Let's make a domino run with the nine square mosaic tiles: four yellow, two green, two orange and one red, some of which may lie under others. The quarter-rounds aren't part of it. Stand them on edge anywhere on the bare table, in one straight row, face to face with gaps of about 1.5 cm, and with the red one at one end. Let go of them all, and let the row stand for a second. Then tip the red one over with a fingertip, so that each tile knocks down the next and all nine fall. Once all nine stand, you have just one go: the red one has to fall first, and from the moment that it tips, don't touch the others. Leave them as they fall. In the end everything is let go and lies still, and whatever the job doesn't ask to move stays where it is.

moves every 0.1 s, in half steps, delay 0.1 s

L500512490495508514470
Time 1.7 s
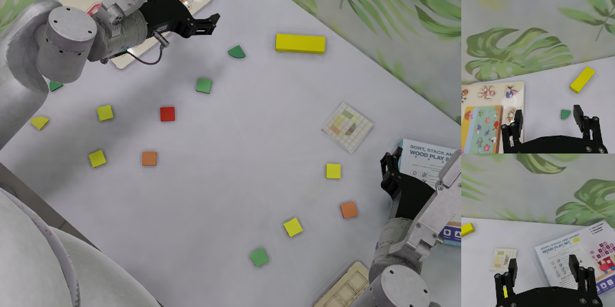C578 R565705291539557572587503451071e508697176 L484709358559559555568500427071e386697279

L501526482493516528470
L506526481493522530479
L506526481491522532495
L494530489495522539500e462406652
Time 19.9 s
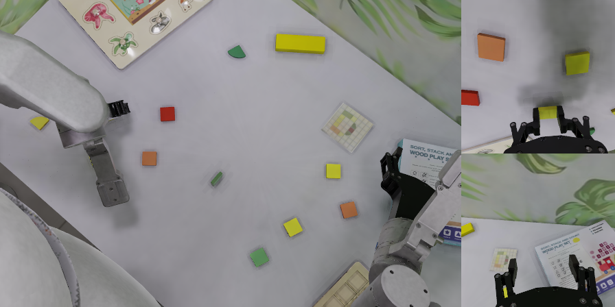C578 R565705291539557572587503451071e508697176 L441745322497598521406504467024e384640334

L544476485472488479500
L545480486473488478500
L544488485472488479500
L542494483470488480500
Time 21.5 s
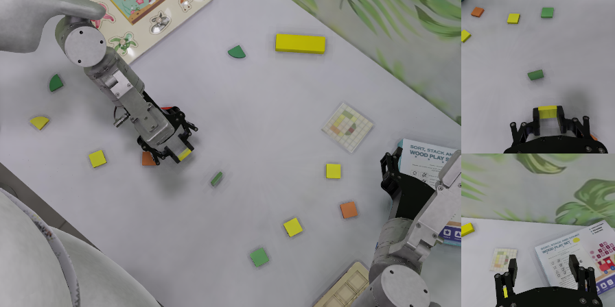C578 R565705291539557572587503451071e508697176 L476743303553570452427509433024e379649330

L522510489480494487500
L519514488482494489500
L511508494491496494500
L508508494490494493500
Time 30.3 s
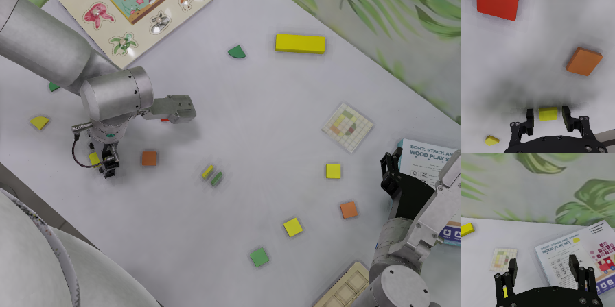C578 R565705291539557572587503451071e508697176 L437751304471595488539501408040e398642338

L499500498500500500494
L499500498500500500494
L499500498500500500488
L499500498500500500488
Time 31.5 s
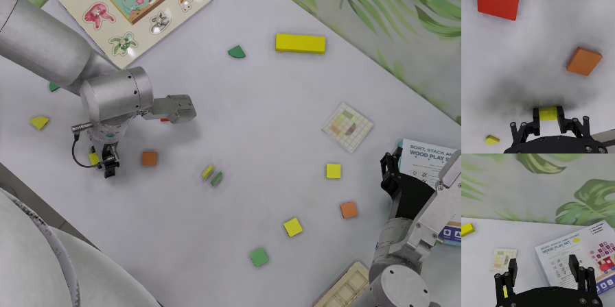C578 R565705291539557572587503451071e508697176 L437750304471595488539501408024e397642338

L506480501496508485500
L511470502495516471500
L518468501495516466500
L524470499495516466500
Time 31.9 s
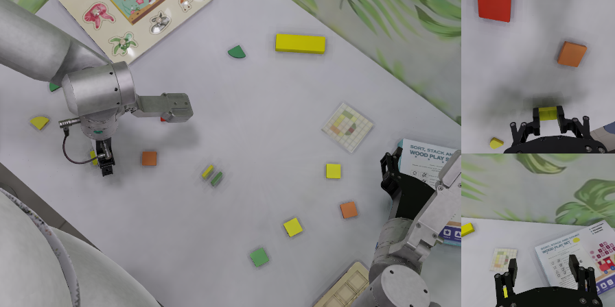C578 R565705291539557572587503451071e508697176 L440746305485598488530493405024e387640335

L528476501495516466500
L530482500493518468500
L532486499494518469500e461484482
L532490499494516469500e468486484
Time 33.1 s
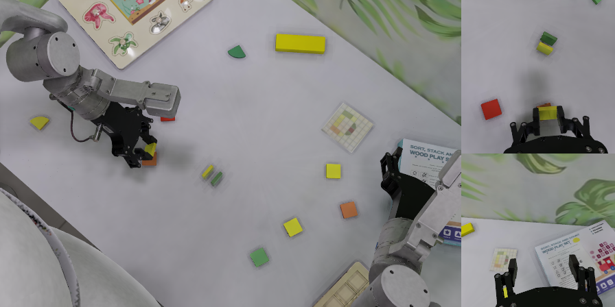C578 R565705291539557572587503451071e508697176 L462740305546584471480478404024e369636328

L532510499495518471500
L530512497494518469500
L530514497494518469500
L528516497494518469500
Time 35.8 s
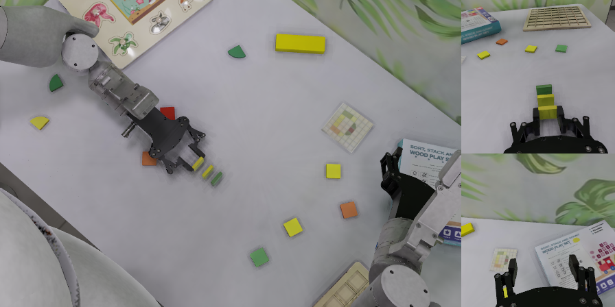C578 R565705291539557572587503451071e508697176 L481747301572534440436500423024e391660331

L500506500
L500504500
L500504500
L500506500
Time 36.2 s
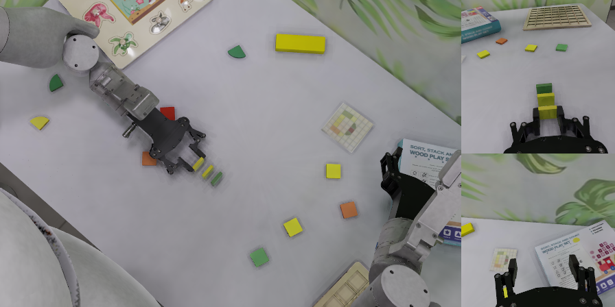C578 R565705291539557572587503451071e508697176 L481747301572534440436500423024e392660331

L500500500
L500500500
hold
hold
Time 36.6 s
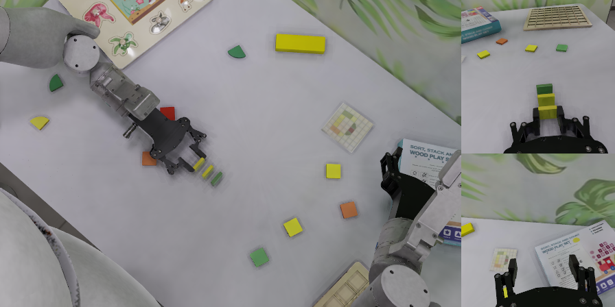C578 R565705291539557572587503451071e508697176 L481747301572534440436500423024e392660331

hold
L498500501500500500517
L498500501500500500517
L494496505515506506513
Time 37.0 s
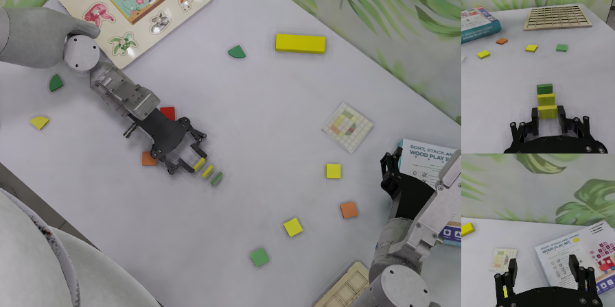C578 R565705291539557572587503451071e508697176 L481747301572534440436500423037e391658331

L489490508530514513500
L491478514534514512500
L490478513532514513500
L487480510532514513500
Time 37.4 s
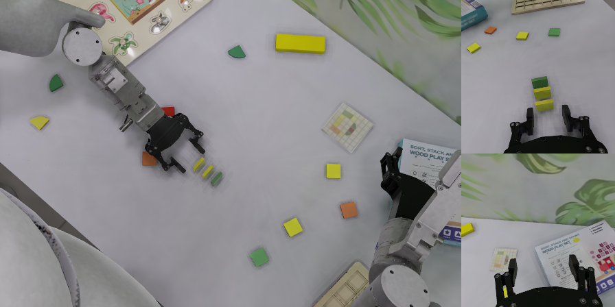C578 R565705291539557572587503451071e508697176 L478747302562553442429508430040e388652333

L489480508532516513500
L486480505532516513500
L485482504532516513500
L482484503534516515500
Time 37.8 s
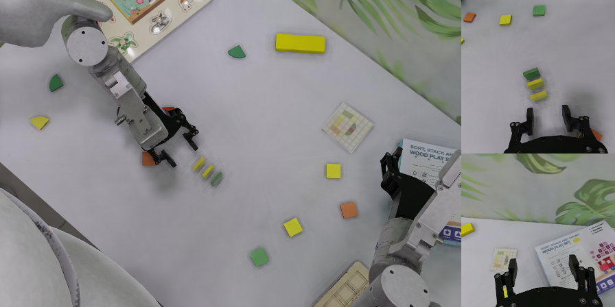C578 R565705291539557572587503451071e508697176 L474744305548574453419516443040e384643334

L482484503534516515500e486480498
L484484499532516513500e492486499
L485486496532514513500
L481488494532516513500
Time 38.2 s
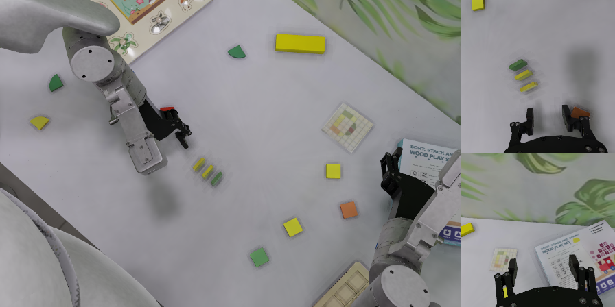C578 R565705291539557572587503451071e508697176 L470743306534589470412519457040e384638335

L480492493531518514500
L480494493532516516500
L481496492532516516500
L480500487531518514500
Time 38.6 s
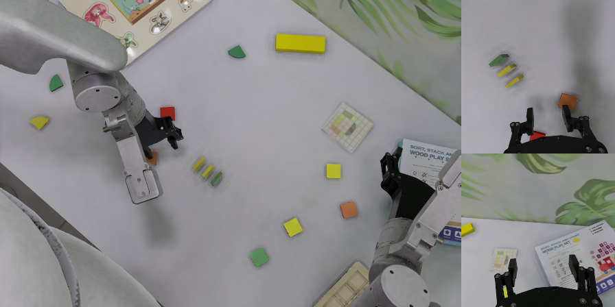C578 R565705291539557572587503451071e508697176 L466742306522597487407517469040e388636336

L480504487532518516500
L482508486532518516500
L485508486531518514500
L489506488517512510500
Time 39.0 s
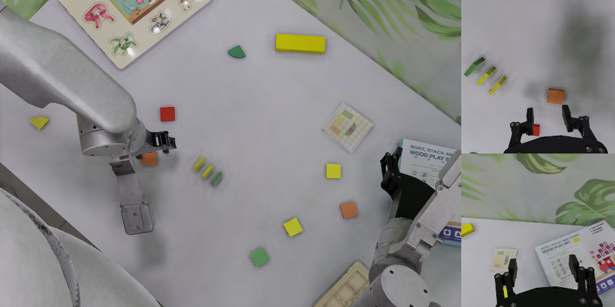C578 R565705291539557572587503451071e508697176 L461743305510599512402512485040e401637339

L494508489513510508500e543516500
L495510496520508510500e553522497
L492516489521510512500
L496512491510508507500
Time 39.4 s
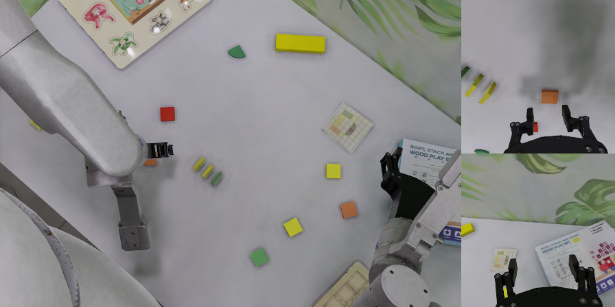C578 R565705291539557572587503451071e508697176 L460744305506597523401508492040e412639339

L495512494516510511500
L496514501528512514500
L500510497519512508500e571514481
L500504497505506504500
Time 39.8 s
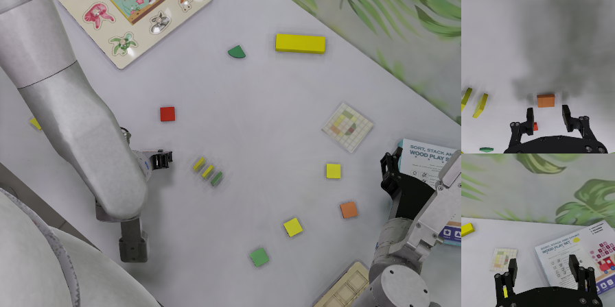C578 R565705291539557572587503451071e508697176 L460746305501593537400502499040e427640336

L496502495
L500502497
hold
L499508496
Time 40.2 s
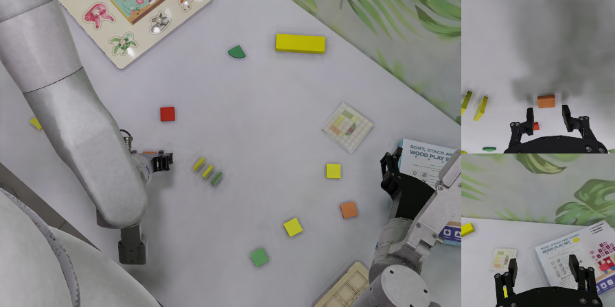C578 R565705291539557572587503451071e508697176 L460747304501592538400501500040e429641336

L501512494
L502514493
L502508496
L500508497
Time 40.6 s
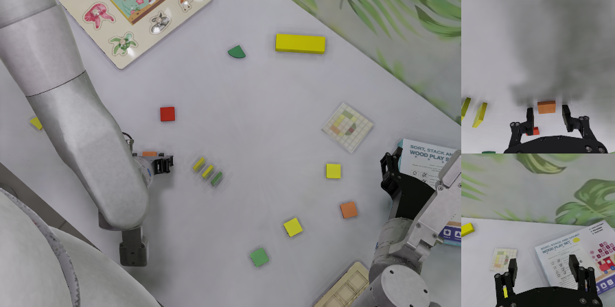C578 R565705291539557572587503451071e508697176 L459749303500593538400500500040e429644335

L502512499e487518500
L502510499e487518500
L498508497
L500504500
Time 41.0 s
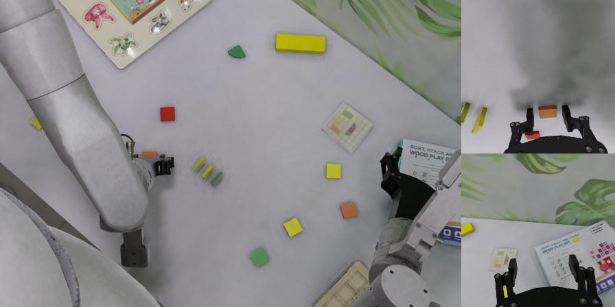C578 R565705291539557572587503451071e508697176 L460750303500593538400500500040e428646335

L500504500
L500504500
L500500500
hold
L500498500
L500496500
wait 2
L500498500500500500494
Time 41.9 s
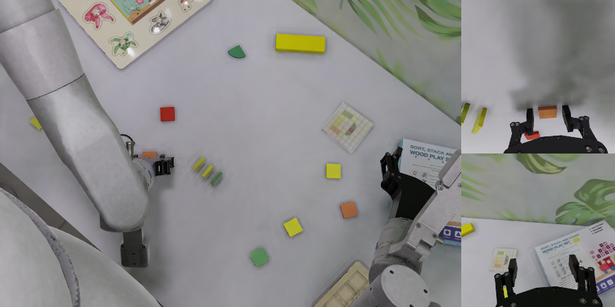C578 R565705291539557572587503451071e508697176 L460750303500593538400500500041e428646335

L500498500500500500494
L500500500500500500488
L500500500500500500488
L500500500500500500488
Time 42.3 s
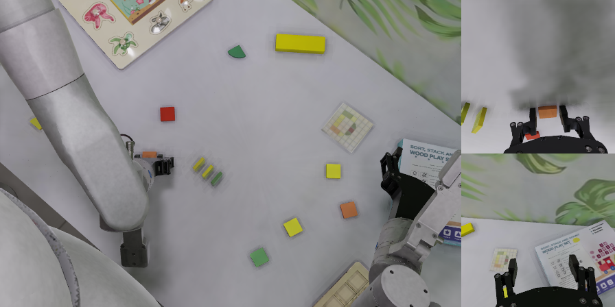C578 R565705291539557572587503451071e508697176 L460750303500593538400500500028e428646335

L500500500500500500488
L500500500500500500488
L500500500500500500488
L500500500500500500494
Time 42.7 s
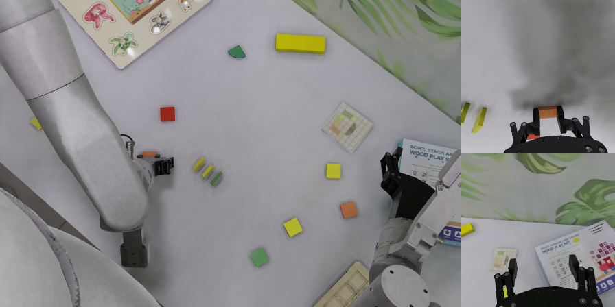C578 R565705291539557572587503451071e508697176 L460750303500593538400500500024e428646335

L500500500500500500494
L500496500500500500494
L500494500500500500504
L502488499485494494500
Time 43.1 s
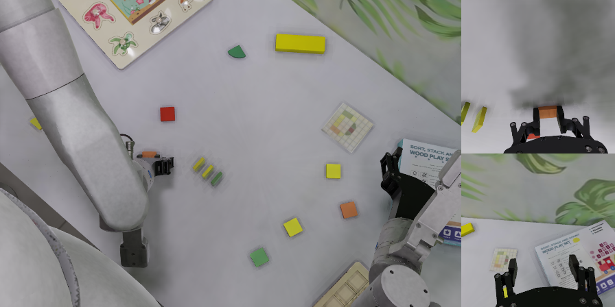C578 R565705291539557572587503451071e508697176 L460750303500593538400500500024e426645336

L502482499472486486500
L501480502468482484500
L500480500466482485500
L502480503468482484500
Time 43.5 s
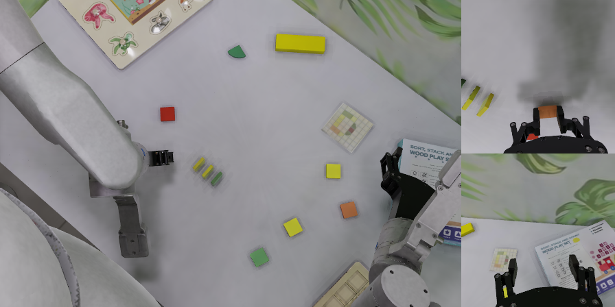C578 R565705291539557572587503451071e508697176 L460746303506598520401508491024e408643338

L505482506468482484500
L506484505466482485500
L508484511468482484500
L512488516468482484500e429498476
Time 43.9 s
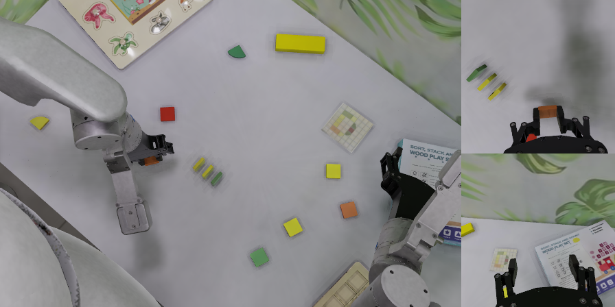C578 R565705291539557572587503451071e508697176 L462742303518598494404516475024e387641335

L510492517468482484500
L513498518469482486500
L513502518469482486500
L515504516469482486500
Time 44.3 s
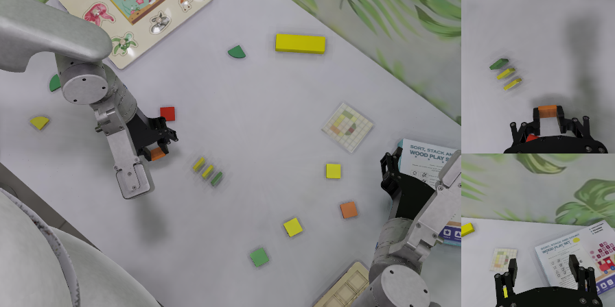C578 R565705291539557572587503451071e508697176 L465740304529592476409519462024e378641332

L514508515468482487500
L516512511466484485500
L514514512468484484500
L513516508468484487500
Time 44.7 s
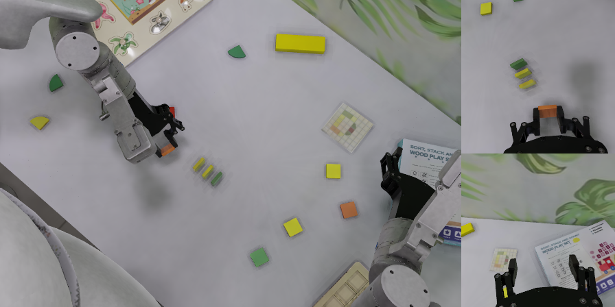C578 R565705291539557572587503451071e508697176 L469741306545578457418517446024e376643330

L514516505468484487500
L514518502468484487500
L511518502470484487500
L506516501482490493500
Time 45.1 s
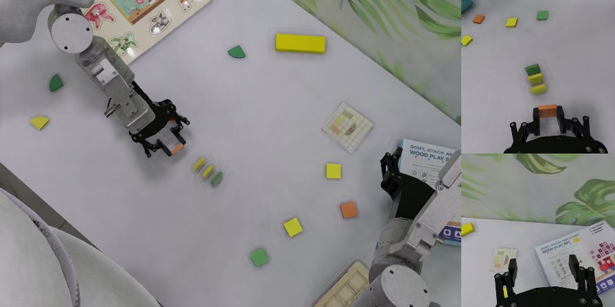C578 R565705291539557572587503451071e508697176 L473742307558561446426512434024e379648330

L505514496484492495500
L509510496478490491500
L506514495478490491500
L505514494474488489500
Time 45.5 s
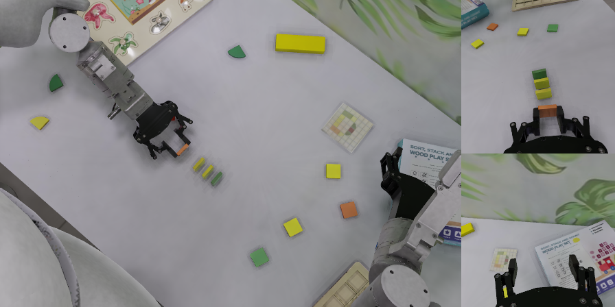C578 R565705291539557572587503451071e508697176 L475744307564551443430507429024e381653330

L507514492468486487500e512550483
L500516493481490494500e505536486
L496512495496496501500
hold
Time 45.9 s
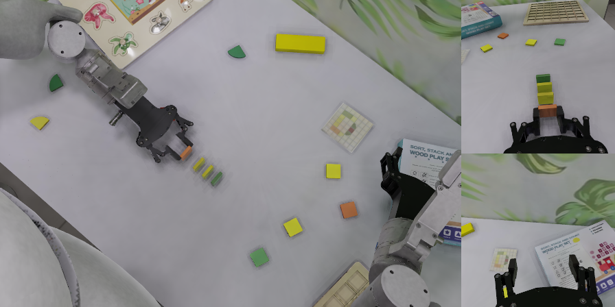C578 R565705291539557572587503451071e508697176 L476745306571538441436500423024e383660328

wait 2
L503504498
L508508494
L510508493
L504510495
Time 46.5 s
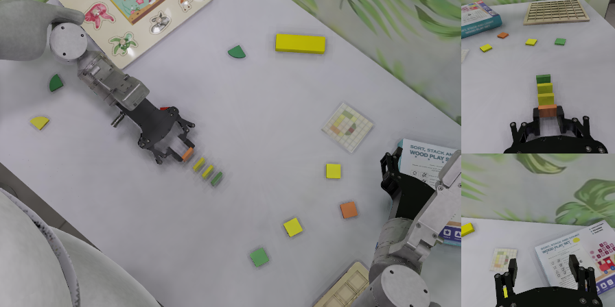C578 R565705291539557572587503451071e508697176 L477746305571538441436500423024e384660328

L500512497
L499510498
L499508498
L499508498
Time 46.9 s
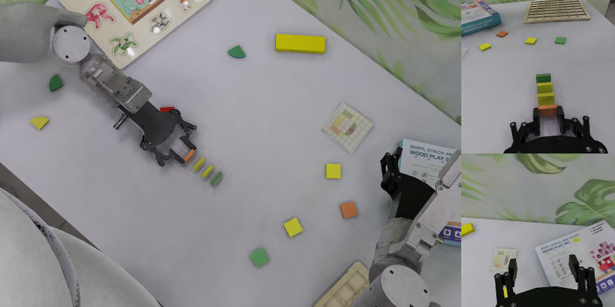C578 R565705291539557572587503451071e508697176 L477747304571538441436500423024e384661328

L499508498
L497508500
L497508500
L497508500
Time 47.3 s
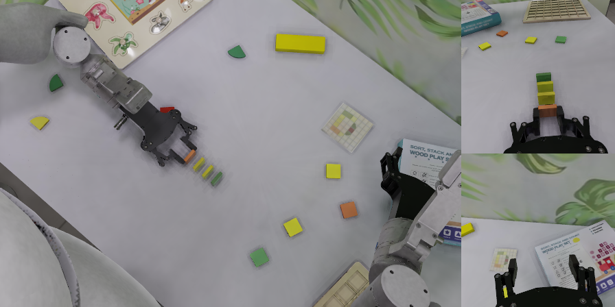C578 R565705291539557572587503451071e508697176 L477748305571538441436500423024e385662328

L500500500
L500500500500500500500
hold
hold
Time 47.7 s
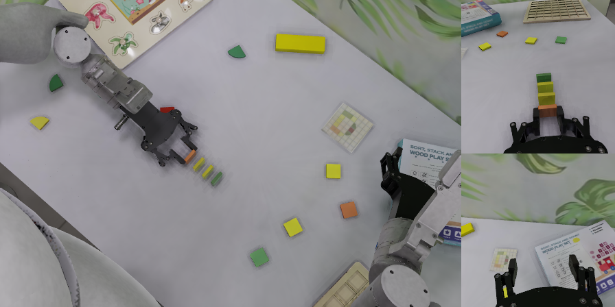C578 R565705291539557572587503451071e508697176 L477748305571538441436500423024e385662328

hold
hold
L498502501500500500518
L497500500500500500518
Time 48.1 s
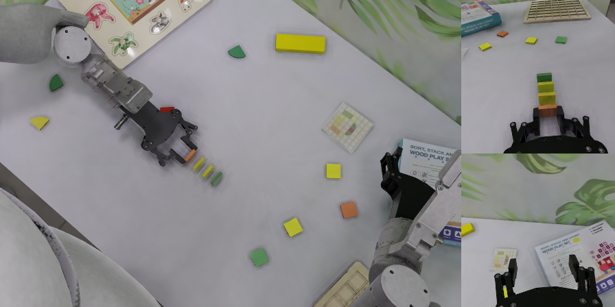C578 R565705291539557572587503451071e508697176 L477748305571538441436501423026e385661328

L492496503513506508513
L490492507528512514500
L495480516532514513500
L494478515532514513500
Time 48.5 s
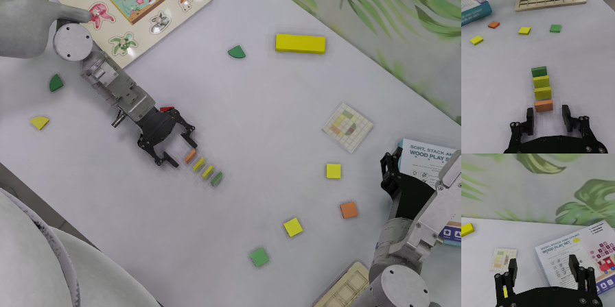C578 R565705291539557572587503451071e508697176 L475748306563553443430506429040e382656329

L492480516532514513500
L492480516532514513500
L493482518534514515500
L492482516532516516500
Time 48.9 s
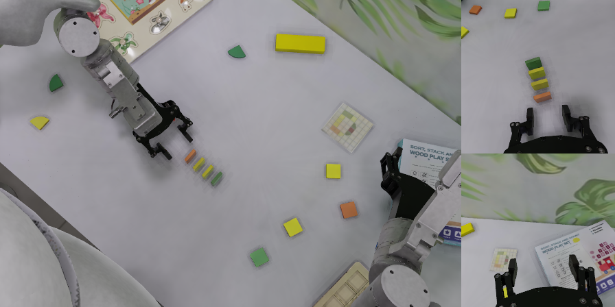C578 R565705291539557572587503451071e508697176 L472746309550572452422514439040e379648331

L494482515531516514500
L493484518532514513500
L493486518534514515500
L493486518532516516500
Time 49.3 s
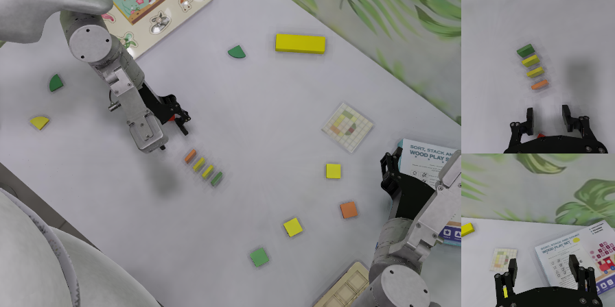C578 R565705291539557572587503451071e508697176 L470744312538586465415517450040e379644332

L498488517531516514500
L496490518532516513500e516500508
L495492516531516514500e520502507
L498494514531514514500
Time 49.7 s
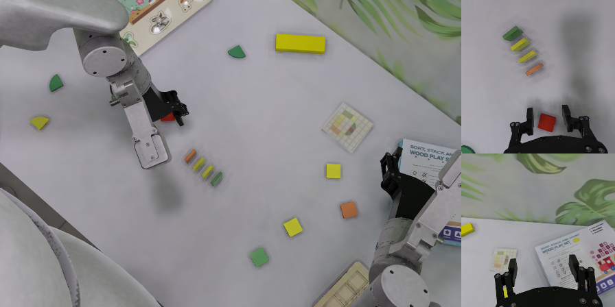C578 R565705291539557572587503451071e508697176 L468743317524596483408517464040e383643334

L499498518532516516500
L498500517532516516500
L499504516531516514500
L500508513528516514500
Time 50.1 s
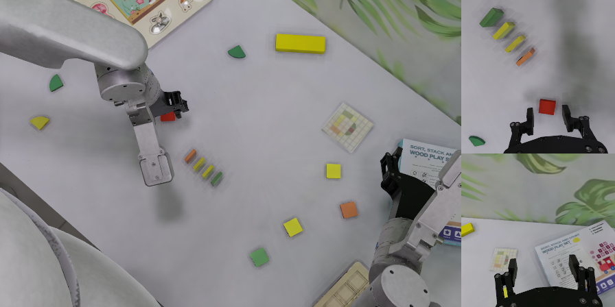C578 R565705291539557572587503451071e508697176 L467743322511599507403512479040e391643336

L500506507519510508500
L501506502516508508500
L499510506520508510500
L501512504521510512500
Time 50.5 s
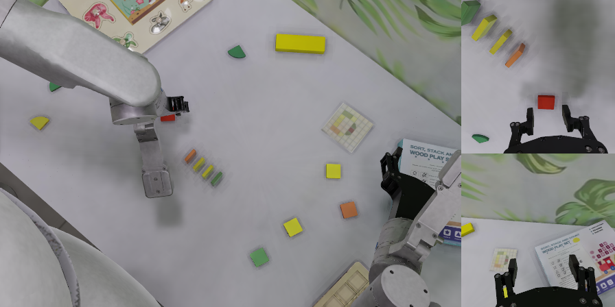C578 R565705291539557572587503451071e508697176 L467745323505598519401508486040e400643338

L501512504525512514500
L501510504531514514500
L500506500519510508500e566486501
L502502499505504504500e531484501
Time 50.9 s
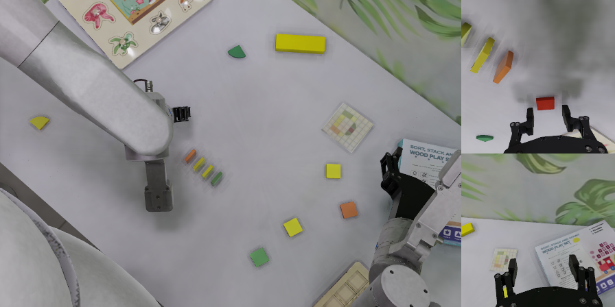C578 R565705291539557572587503451071e508697176 L467747324499593536400501495040e412644338

L503496508
L501498504
hold
hold
hold
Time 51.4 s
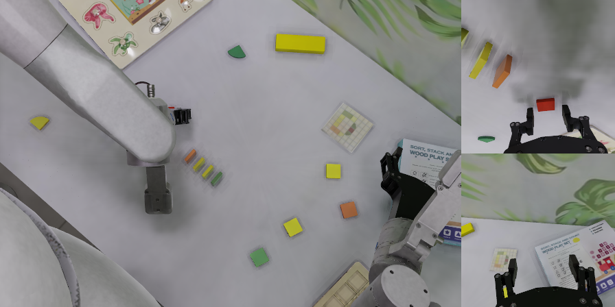C578 R565705291539557572587503451071e508697176 L467747324499593537400500496040e415643338

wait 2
L500506500500498500500
L501512502500494500500
L502514499
L503512498e517496500
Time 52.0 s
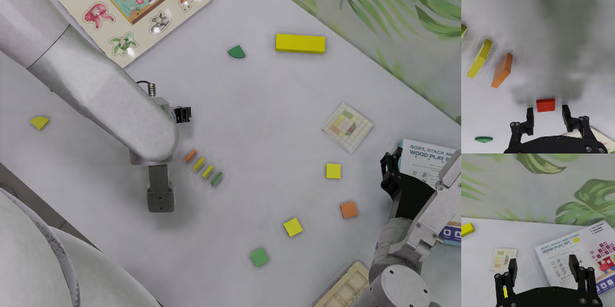C578 R565705291539557572587503451071e508697176 L467748325498593538400500494040e416643338

L502512496e519492498
L502506503
L501506502
L502504499
